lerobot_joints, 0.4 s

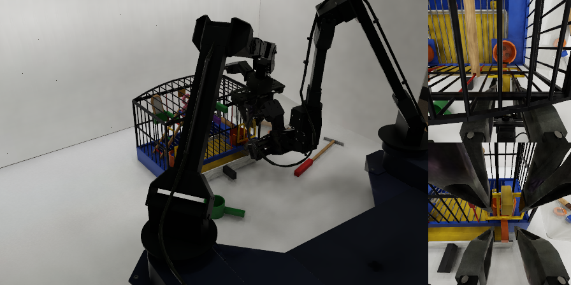R joints 48 33 55 49 -63 -2, 330 -121 55, 90 2 -44, 2 -100 0, 33. L joints -53 39 -20 7 67 -59, 331 -120 125, 13 0 -99, 4 -100 0, 28. Camera -485 553 668, 72 -48 -50, -56 -83 0
{"right_j1.pos": 48.3, "right_j2.pos": 33.4, "right_j3.pos": 55.4, "right_j4.pos": 49.1, "right_j5.pos": -63.1, "right_j6.pos": -2.1, "right_grip.pos": 48, "left_j1.pos": -53.2, "left_j2.pos": 38.9, "left_j3.pos": -19.8, "left_j4.pos": 6.9, "left_j5.pos": 67.0, "left_j6.pos": -58.9, "left_grip.pos": 40}

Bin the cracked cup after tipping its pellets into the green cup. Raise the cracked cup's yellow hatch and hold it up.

{"right_j1.pos": 48.3, "right_j2.pos": 33.8, "right_j3.pos": 55.0, "right_j4.pos": 49.0, "right_j5.pos": -63.0, "right_j6.pos": -2.2, "right_grip.pos": 0, "left_j1.pos": -53.2, "left_j2.pos": 38.9, "left_j3.pos": -19.8, "left_j4.pos": 6.9, "left_j5.pos": 67.0, "left_j6.pos": -58.9, "left_grip.pos": 0}
